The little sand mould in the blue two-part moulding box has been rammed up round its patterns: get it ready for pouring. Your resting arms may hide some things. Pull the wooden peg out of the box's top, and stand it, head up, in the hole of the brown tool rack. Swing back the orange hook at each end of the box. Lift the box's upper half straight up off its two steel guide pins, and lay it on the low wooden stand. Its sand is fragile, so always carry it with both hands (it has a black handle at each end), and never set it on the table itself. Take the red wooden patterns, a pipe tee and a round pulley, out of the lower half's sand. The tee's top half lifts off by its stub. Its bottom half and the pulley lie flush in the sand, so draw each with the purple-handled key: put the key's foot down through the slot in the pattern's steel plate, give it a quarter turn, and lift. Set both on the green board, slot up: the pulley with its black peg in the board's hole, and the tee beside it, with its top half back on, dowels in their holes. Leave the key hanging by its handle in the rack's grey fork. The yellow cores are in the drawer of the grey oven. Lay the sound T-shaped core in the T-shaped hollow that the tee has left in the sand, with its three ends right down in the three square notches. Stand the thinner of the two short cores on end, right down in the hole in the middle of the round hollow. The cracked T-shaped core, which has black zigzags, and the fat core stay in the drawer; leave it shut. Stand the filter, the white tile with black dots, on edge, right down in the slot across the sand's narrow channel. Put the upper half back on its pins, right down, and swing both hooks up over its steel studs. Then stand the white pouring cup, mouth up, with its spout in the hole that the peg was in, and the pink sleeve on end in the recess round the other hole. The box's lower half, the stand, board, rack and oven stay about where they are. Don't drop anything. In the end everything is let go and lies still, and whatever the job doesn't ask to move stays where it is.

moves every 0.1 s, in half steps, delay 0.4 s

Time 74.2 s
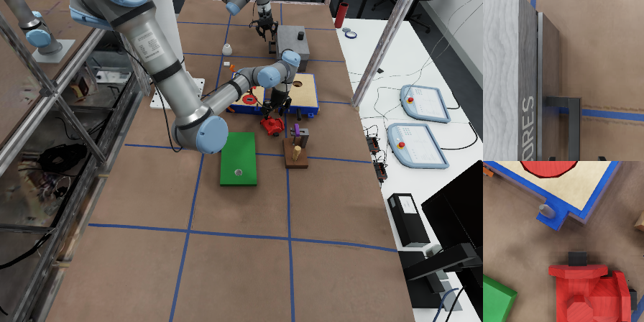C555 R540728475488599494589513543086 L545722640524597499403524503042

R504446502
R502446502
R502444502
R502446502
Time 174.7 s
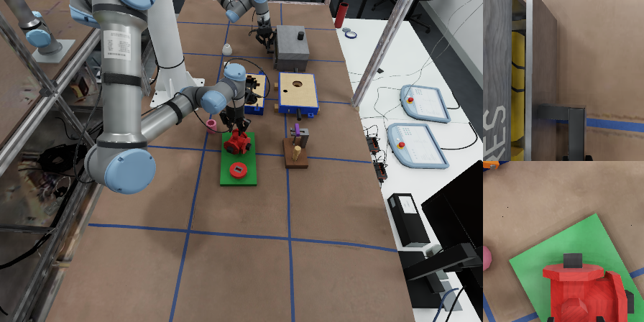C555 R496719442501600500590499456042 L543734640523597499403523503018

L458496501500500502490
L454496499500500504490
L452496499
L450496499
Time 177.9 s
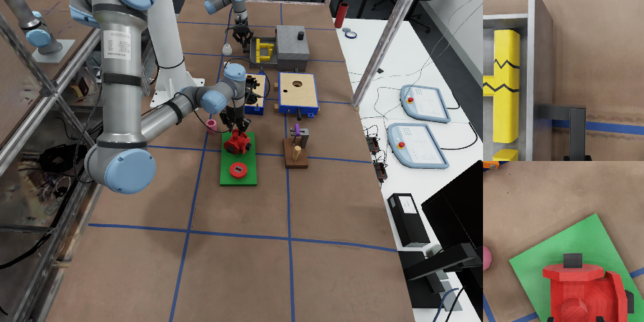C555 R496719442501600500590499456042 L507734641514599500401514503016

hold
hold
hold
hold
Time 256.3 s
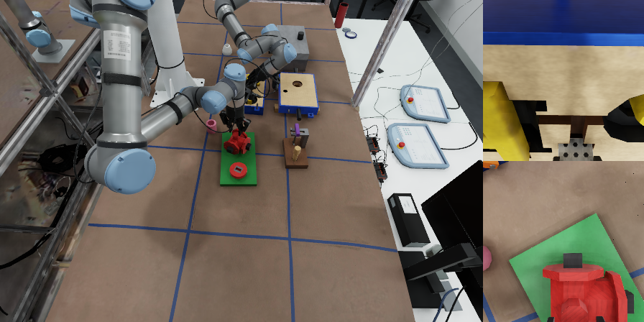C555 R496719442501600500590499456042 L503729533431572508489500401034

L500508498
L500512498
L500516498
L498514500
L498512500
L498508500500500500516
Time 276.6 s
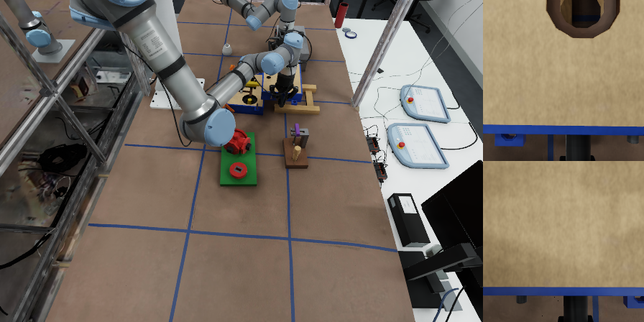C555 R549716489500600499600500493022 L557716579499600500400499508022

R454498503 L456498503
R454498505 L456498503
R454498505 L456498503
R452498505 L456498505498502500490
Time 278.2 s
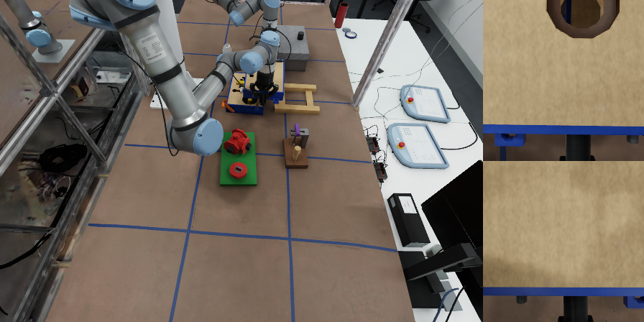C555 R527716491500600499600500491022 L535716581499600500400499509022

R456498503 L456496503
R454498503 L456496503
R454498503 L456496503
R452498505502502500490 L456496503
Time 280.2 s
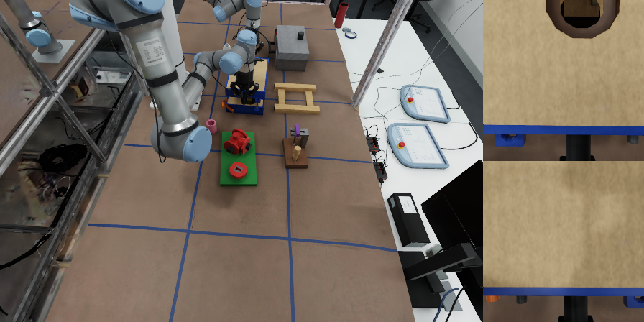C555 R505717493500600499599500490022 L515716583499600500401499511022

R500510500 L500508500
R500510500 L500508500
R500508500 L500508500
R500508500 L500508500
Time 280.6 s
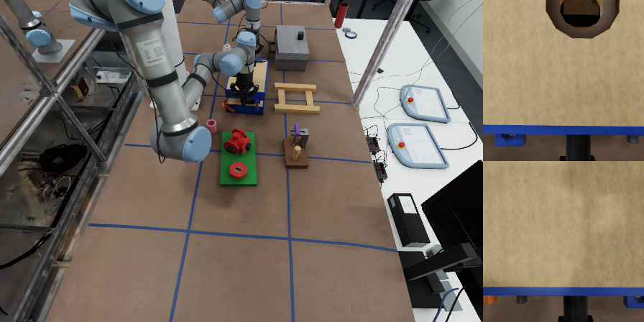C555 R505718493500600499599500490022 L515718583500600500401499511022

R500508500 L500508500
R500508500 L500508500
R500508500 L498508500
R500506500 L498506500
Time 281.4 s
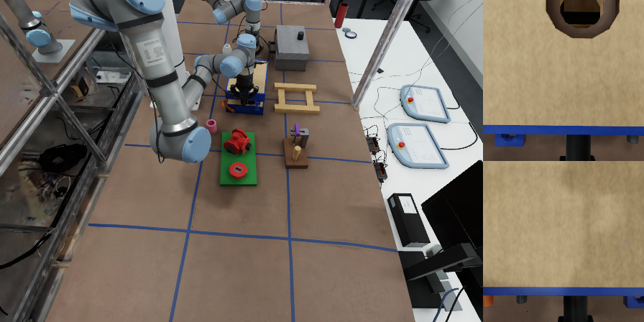C555 R505720493500600499599500490022 L515720583500600500401499511022

R500506500 L500504500
R500504500
hold
hold
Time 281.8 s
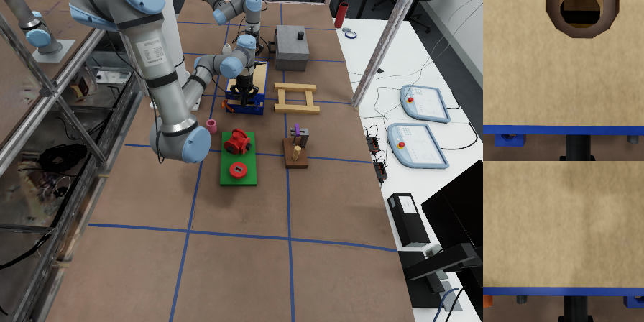C555 R505721493500600499599500490022 L515721583500600500401500511022

hold
R500506500 L500506498
R500512500 L500512500
R500514500 L500514500
R500516500 L500516500
R500516500 L500518500
R500516500 L500518500
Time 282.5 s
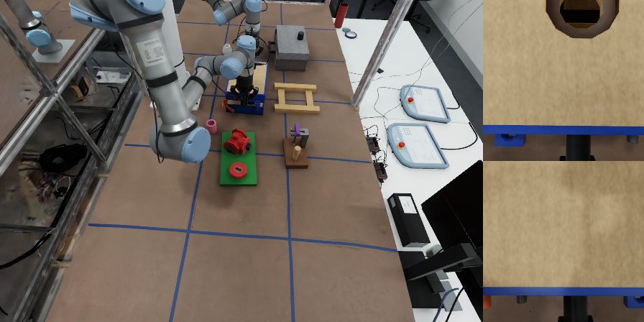C555 R505722493500600500599500490022 L515722583500600500401500511022

R500514500 L500514500
R500512500 L500514500
R500512500 L500512500
R500512500 L500512500
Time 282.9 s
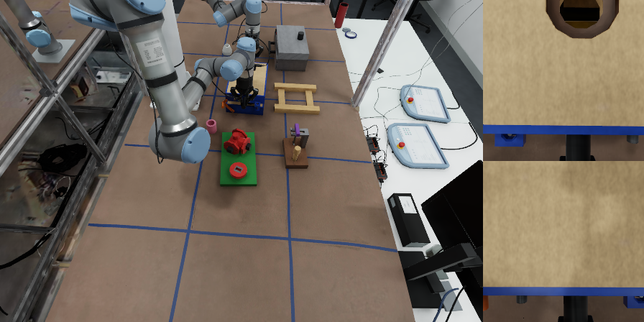C555 R505724493500600500599500490022 L515724583499600500401499511022

R500510500 L500512500
R500510500 L500510500
R500510500 L500510500
R500508500 L500510500
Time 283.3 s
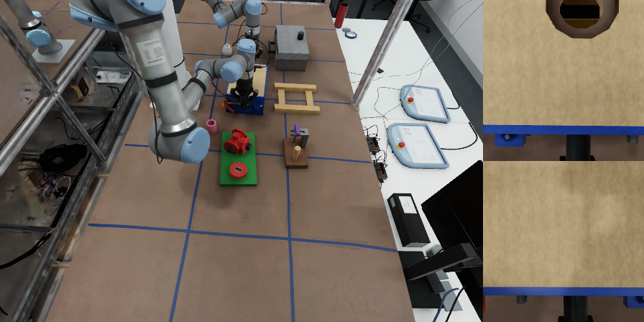C555 R505725493500600500599500490022 L515725583499600500401499511022

R500508500 L500508500
R500508500 L500508500
R500508500 L500508500
R500508500 L500508500
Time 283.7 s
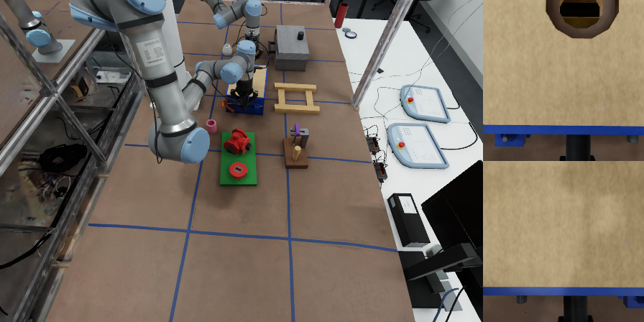C555 R505727493500600500599500490022 L515727583499600500401499511022

R500508500 L500508500
R500508500 L500508500
R500508500 L500508500
R500508500 L500508500
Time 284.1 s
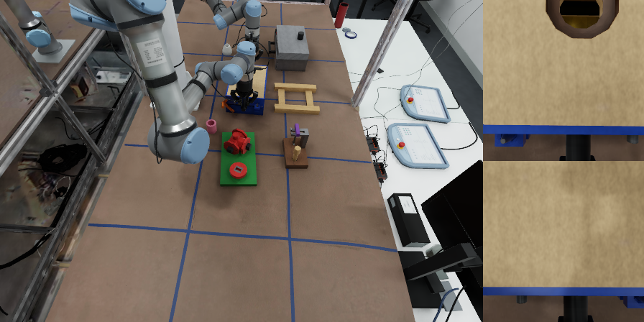C555 R505728493500600500599500490022 L515728583499600500401499511022

R500506500 L500508500
R500506500 L500508500
R500504500 L500506500
hold
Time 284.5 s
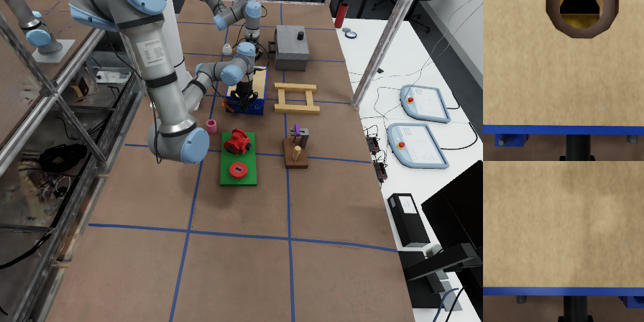C555 R505729493500600500599500490022 L515728583499600500401499511022

hold
hold
hold
R500500500500500500514 L500500500500500500514
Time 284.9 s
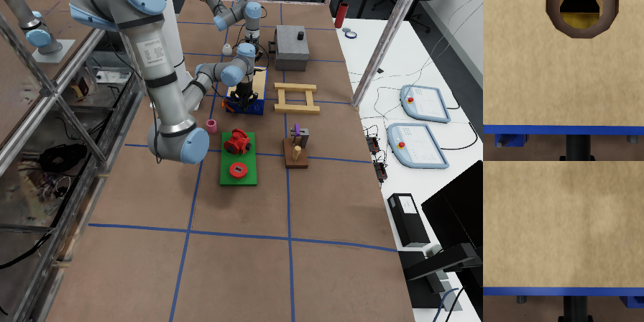C555 R505730493500600500599500490022 L515729583499600500401499511022

R500500500500500500512 L500500500500500500512
R500500502500500500512 L500500500500500500512
R500500502500500500512 L500500500500500500512
R500500500500500500510 L500500500500500500512
hold
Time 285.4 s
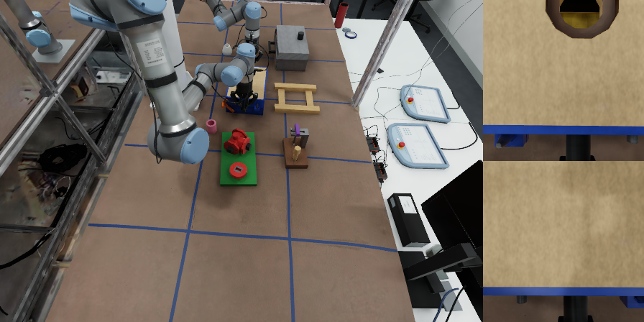C555 R505730493500600500599500490022 L515729583499600500401499511022

hold
hold
hold
hold
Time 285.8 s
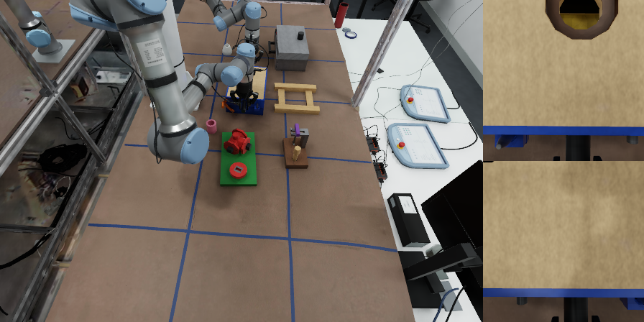C555 R505730493500600500599500490034 L515729583499600500401499511034

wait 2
R498488500 L496488500
R494478502 L492478501
R490466503 L488466501
R486458505 L486458501
R484454505 L484456501
R484452503 L484454501
R488462503 L488464501
R480474505 L480474501
R472486506 L472484502
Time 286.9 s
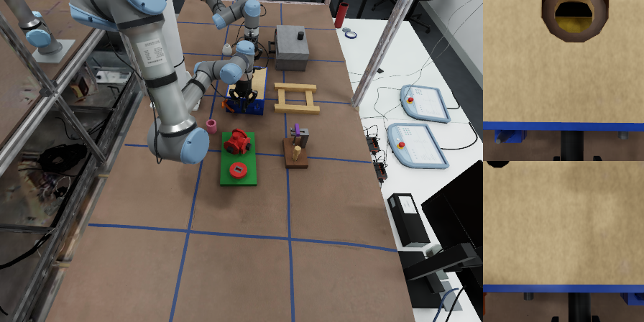C555 R504726493500600499599500490034 L514726583499600500401499511034

R464492508 L462492501
R457498509 L456496501
R452500507 L452498499
R450500507 L450500499
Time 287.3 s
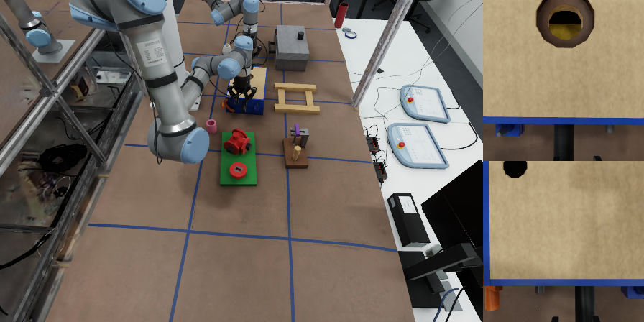C555 R502721494500600500599500490034 L512721583499600500401499511034

R450502507 L450500499
R452502507 L452500501
R453502509 L452500501
R453502509 L452500501
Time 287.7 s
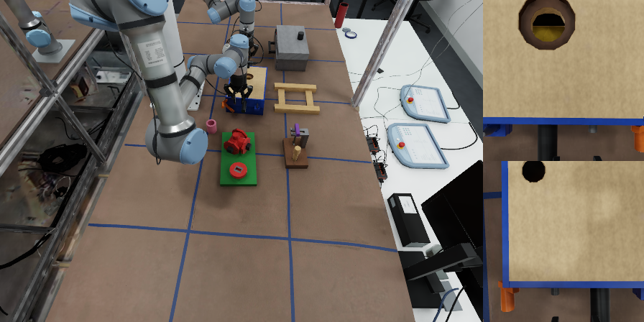C555 R497721495500600500599500490034 L506721583499600500401499511034

R453502509 L452500501
R451500509 L450500499
R451500509 L450500499
R450500507 L450500499
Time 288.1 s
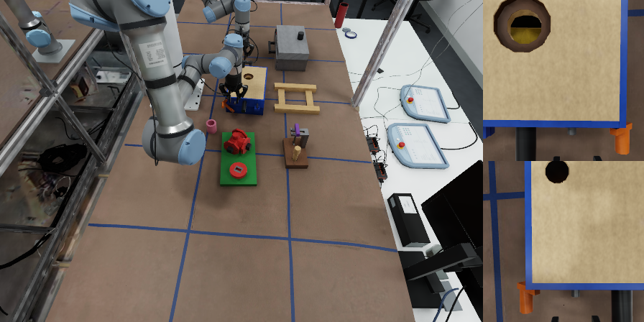C555 R491721496500600500599500490034 L500721583499600500401499511034

R450502507 L450500499
R456502507 L456500501
R464512506500502500493 L464512500500500498493
R472524504500502500493 L472524500500500498493
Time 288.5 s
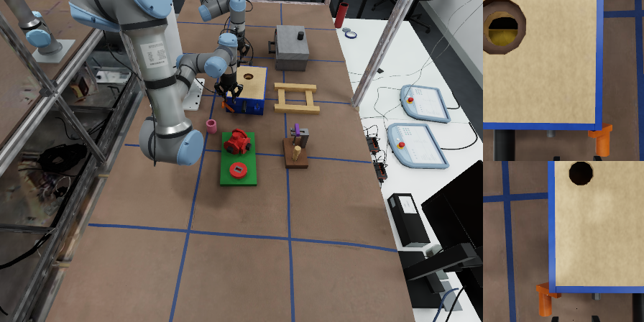C555 R485721497500600500599500490034 L495721583499600500401499511034

R478534503500502500493 L480534499500500500493
R484536503 L486536499
R488542501 L490542501
R494544498 L494544500
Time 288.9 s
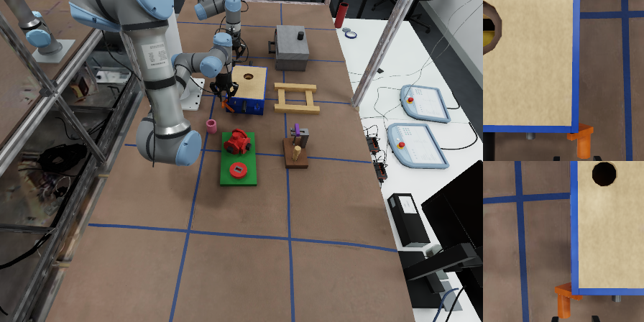C555 R481722498500600500599500490034 L490722583500600500401500511034

R496548498 L496548500
R498550498 L498550500
R498550498 L500550500
R498540498 L500538500
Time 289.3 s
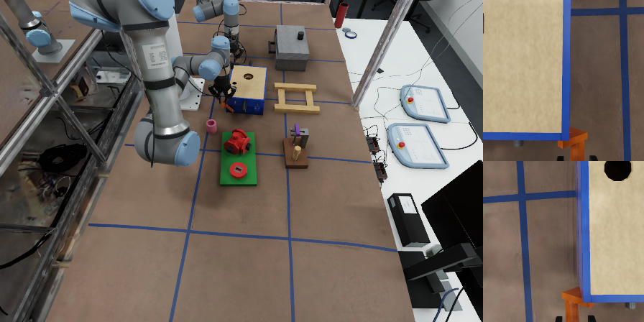C555 R479727499500600500599500489027 L488727583500600500401500511027

R502528498 L504526500
R506516498 L506516500
R516502497 L516502499
R524490496 L524490498
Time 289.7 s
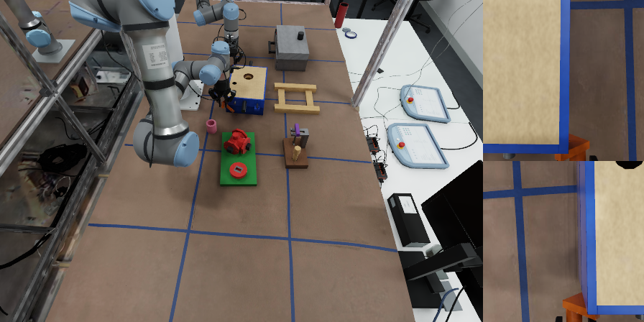C555 R479732498500600500599500489027 L488732583499600500401499511027

R530480496 L532478496
R528480496 L528478496
R532478496 L534476498
R534478496 L536476496
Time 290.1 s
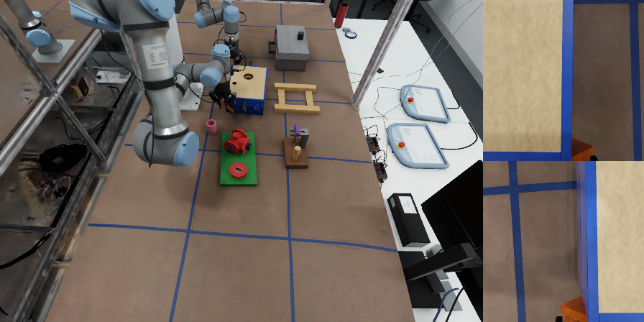C555 R480734498500600500599500489027 L489734583499600500401499511027

R534476496 L536476496
R532482498 L532480496
R526486498 L528486496
R522490499 L522490499
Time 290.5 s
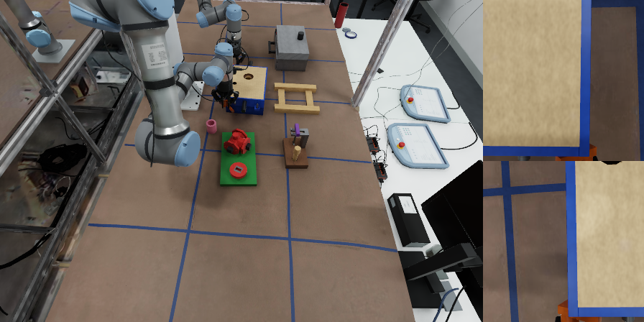C555 R483731498500600499599500489027 L492731582499600500401499511027

R518494499 L520494499
R516496497 L516496499
R514498497 L514496499
R512498497 L514498499
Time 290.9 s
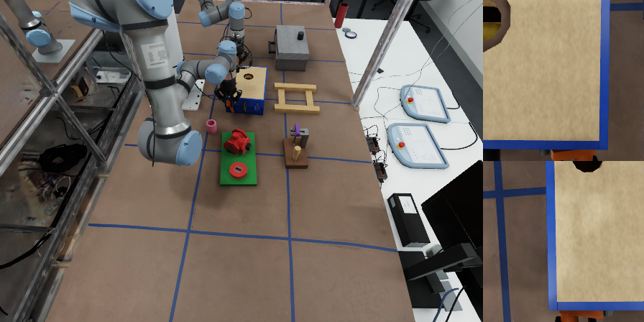C555 R487729497500600500599500489027 L496729582499600500401499511027

R510498497 L512498499
R510498499 L512498499
R510498499 L510498499
R508498499 L510498497
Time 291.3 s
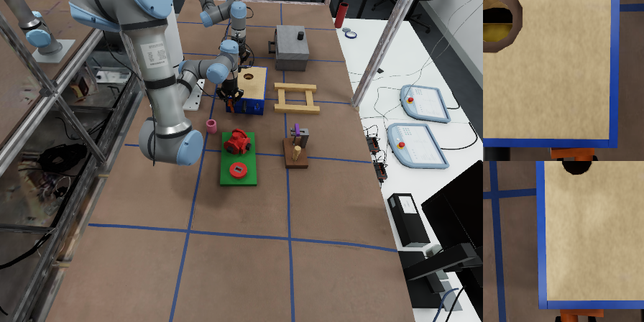C555 R488729497500600500599500489027 L497729582499600500401499511027

R508500499 L510498497
R508500499 L510498497
R508500499 L510498499
R508500499 L508498499
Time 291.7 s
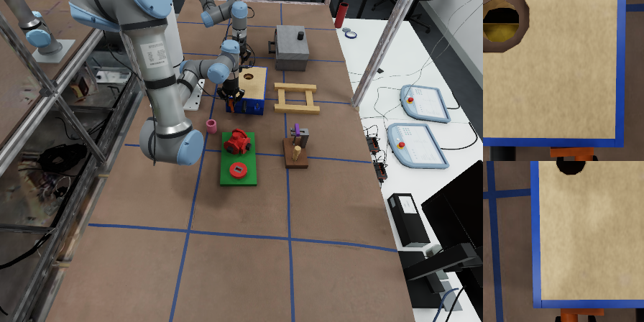C555 R489729497500600500599500489027 L499729582499600500401499511027

R508500499 L508498499
R508500497 L508500499
R508500497 L508500499
R506500500 L508500499
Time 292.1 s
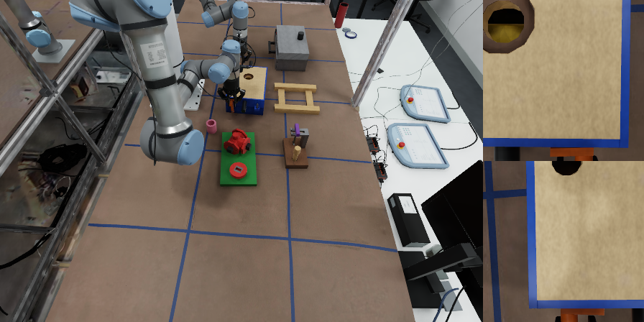C555 R490729497500600500599500489027 L500728582499600500401499511027

R506500500 L506498500
L504498498
L504498498
hold
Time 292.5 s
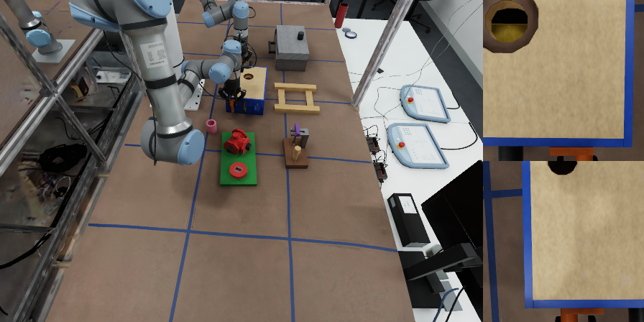C555 R491729497500600500599500489027 L500728582499600500401499511027

hold
hold
hold
hold
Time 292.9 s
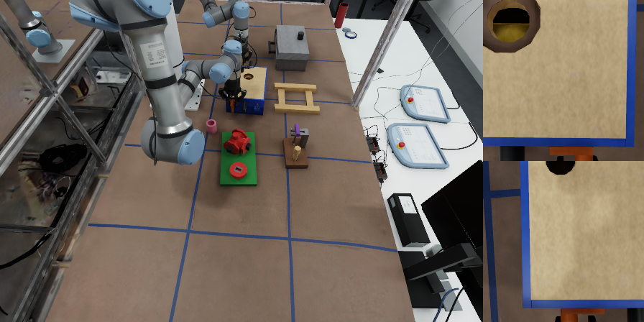C555 R492729497500600500599500489027 L501728581499600500401499511027

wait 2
R494494500 L494496500
R490490501 L490492501
R490480501 L490480503
R488470501 L488470503
R490462501 L490464505
R492456501 L492458503
R494452500500500502536 L494454502500500500540
R496450500500500502536 L496452502500500500540
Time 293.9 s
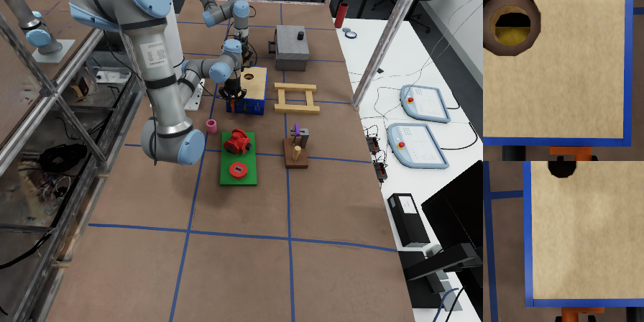C555 R491727497500600500599500489027 L501727581500600500401500511027

R496462500500500502536 L496462502500500500540
R498474500500500500536 L498474502500500500540
R498484500500500500524 L498486502500500500540
R498492500500500500510 L498492500500500500540
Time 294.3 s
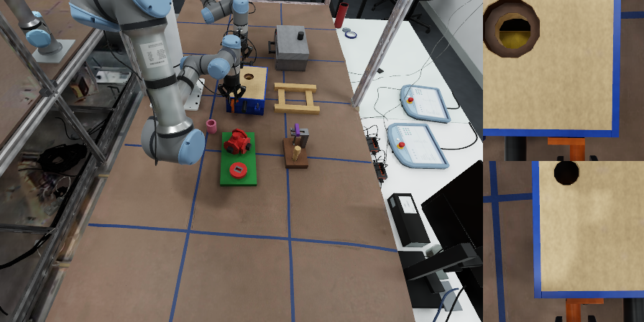C555 R491722497500600500599500489027 L500721581500600500401500511027

R498496500 L496496500500500500526
L496498500500500500521
L496500502502500502518
L498502502502500502508
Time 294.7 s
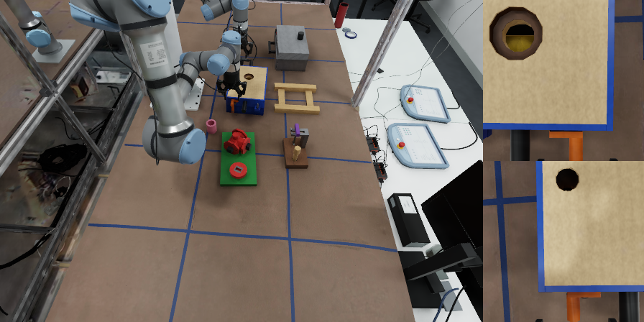C555 R490719497500600500599500489063 L500718581500600500401500511067

hold
hold
hold
hold
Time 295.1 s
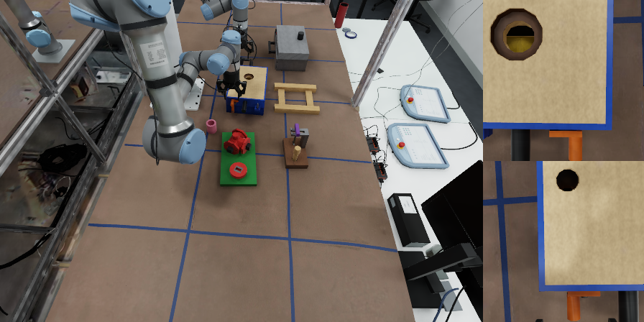C555 R490719497500600500599500489063 L500718582500600500401500511088

hold
hold
hold
hold
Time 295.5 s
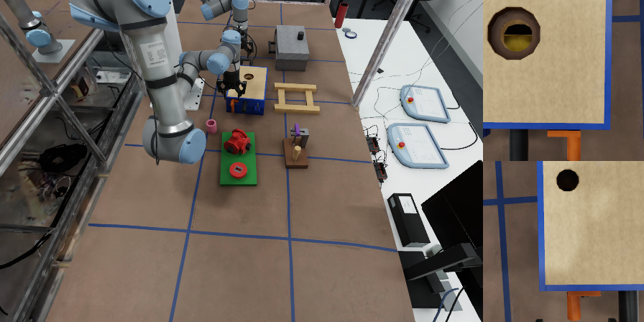C555 R490719497500600500599500489063 L500718582499600501401499511088

hold
R483510485500504500500
R444530448500514500500
R397548399500528500500
R356554359500540500500
R343546342500546500500
R362528361500542500500
R403514400500530500500
R442504438500518500500
R470500466500510500500
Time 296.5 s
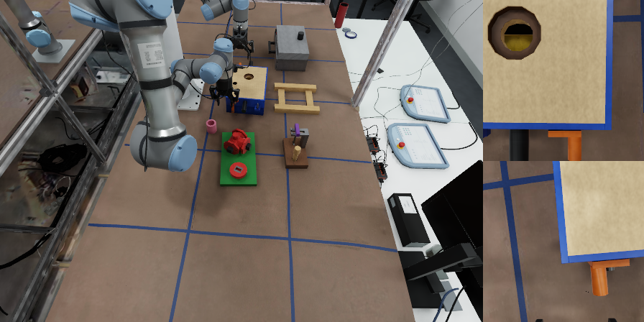C555 R477725485500600500597500477063 L500718582499600500401499511088

R487498483
R495498492
R498498496
hold
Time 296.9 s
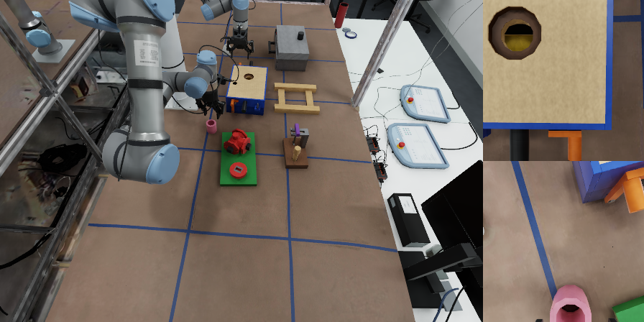C555 R466727473499600500594501466063 L500718582500600500401500511088

hold
hold
hold
hold
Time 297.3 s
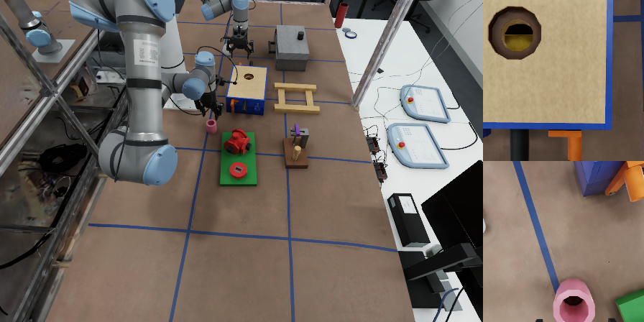C555 R465726472499600500593501465063 L500718582500600500401499511088

L498504502498502498500
L493514515498502496500
L486526529495502490500
L477540550493502484500
L467552570491500479500
L458554589486500475500
L451548604482498471500
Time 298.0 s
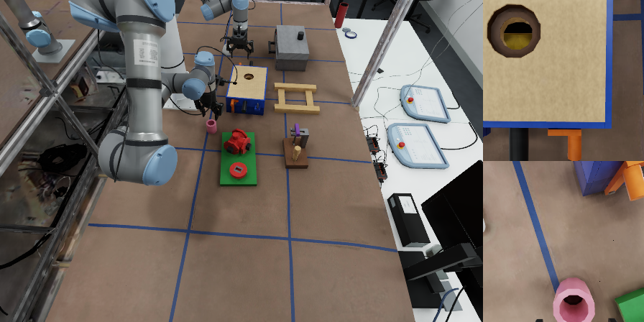C555 R465726472499600500593500464063 L499719583501600500401501511088

L446534616478496469500
L444512622474494468500
L444488626470492468500
L448462624466490468500
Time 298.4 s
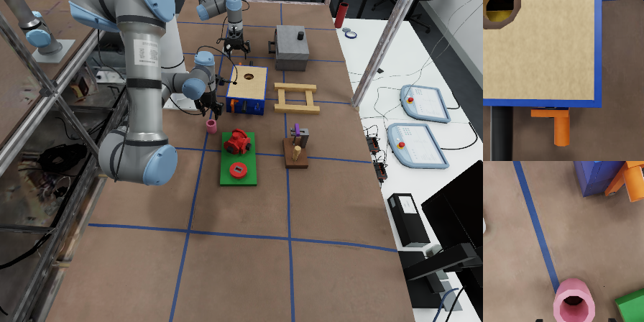C555 R465726473500600500594500465063 L495726592510599496401510511088

L454436619464488470500
L461414611464486472500
L471400598464486476500
L480394586465486480500
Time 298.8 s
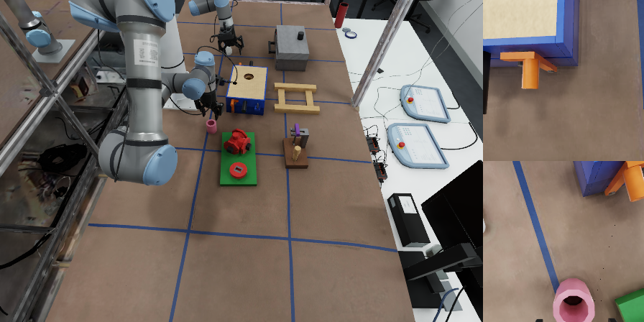C555 R465726472500600500594500465063 L489728607523596485403524507088

L487396571469486484500
L492408557473488488500
L497430540479490491500
L498452524488494495500
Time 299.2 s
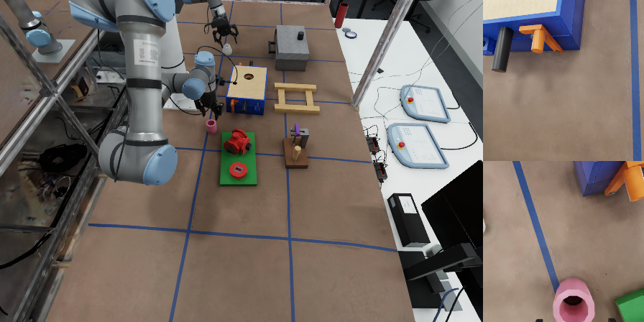C555 R465726472499600500594500465063 L484718620535590473407536497088

L499472514492496497500
L500486506
L500492502
hold
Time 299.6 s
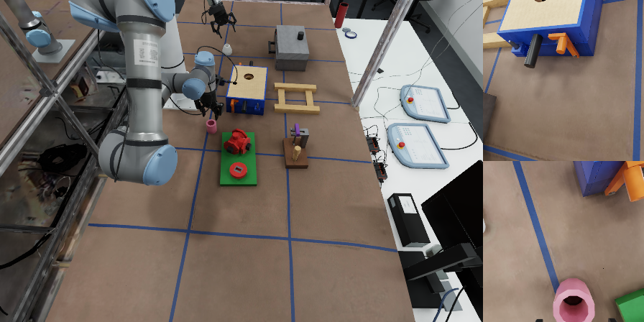C555 R465726472499600500594500465063 L483708627541585466409539489088

hold
hold
L498508500498498500500
L494528504492490501500
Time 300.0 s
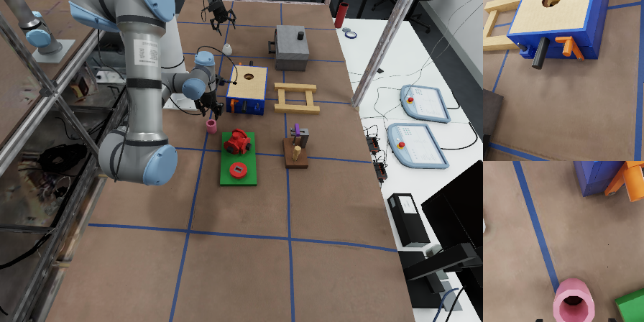C555 R465726472499600500594500465063 L483706627542584465409540487088

L489558513482480499500
L482588523468468500500
L471610538454456503500
L462624555444446506500
L453626575435440510500
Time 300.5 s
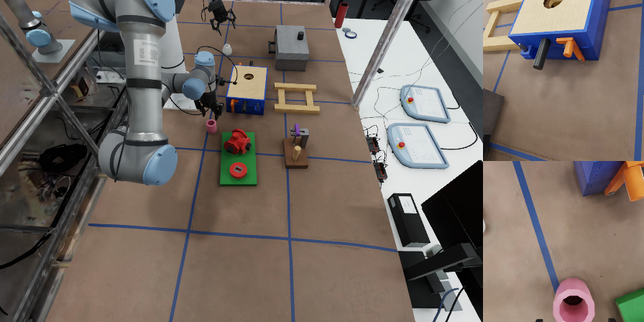C555 R465726472499600500594500465063 L483707628543583464410540484088

L450618594431436513500
L451604608429436517500
L456586613433442519500
L465566607441450518500
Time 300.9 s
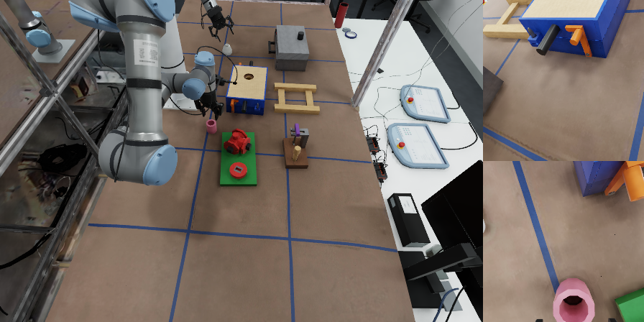C555 R465726472499600500594500465063 L479721632549576457414533460088

L476546584455462513500
L484530557471474510500
L492518533482484505500
L495510516492492503500
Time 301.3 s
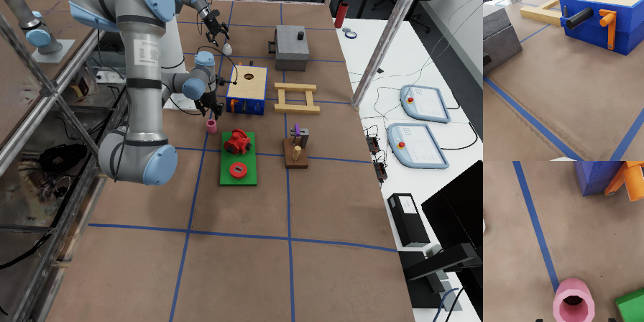C555 R465726472499600500594500465063 L473733645557566450427512433088

L496506506
L498504502
hold
hold
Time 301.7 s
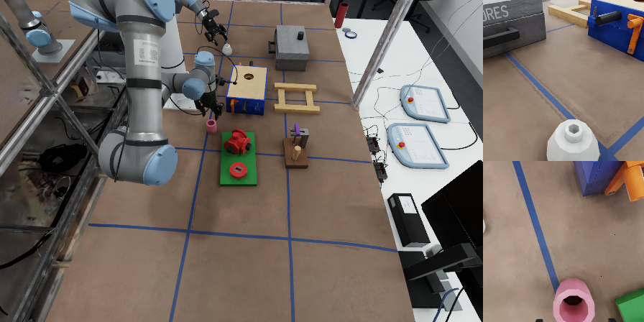C555 R465726472499600500594500465063 L472736652559562449434501425088

hold
hold
hold
hold
